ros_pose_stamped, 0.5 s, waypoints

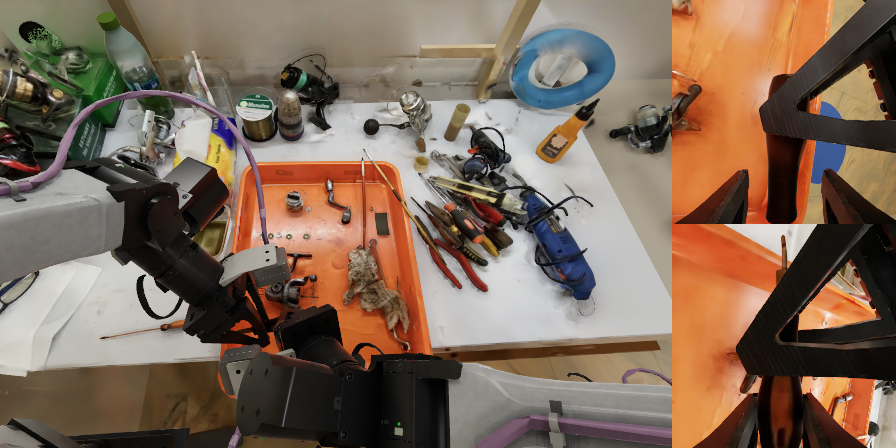R 154 55 110, 59 40 -70, 71 14 69, 21. L 152 96 108, -43 -58 -70, -79 -15 60, 37. Camera 55 13 567, 47 -5 -88, -6 -100 3
right_pose: {position: {x: 0.1535, y: 0.0549, z: 0.1099}, orientation: {x: 0.544, y: 0.743, z: 0.367, w: 0.131}}
right_gripper: {position: 0.0214}
left_pose: {position: {x: 0.1519, y: 0.0956, z: 0.1075}, orientation: {x: 0.757, y: -0.525, z: -0.011, w: 0.389}}
left_gripper: {position: 0.0374}

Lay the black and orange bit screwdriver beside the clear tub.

right_pose: {position: {x: 0.1533, y: 0.0548, z: 0.1096}, orientation: {x: 0.544, y: 0.744, z: 0.366, w: 0.130}}
right_gripper: {position: 0.0000}
left_pose: {position: {x: 0.1518, y: 0.0958, z: 0.1066}, orientation: {x: 0.757, y: -0.524, z: -0.015, w: 0.391}}
left_gripper: {position: 0.0000}
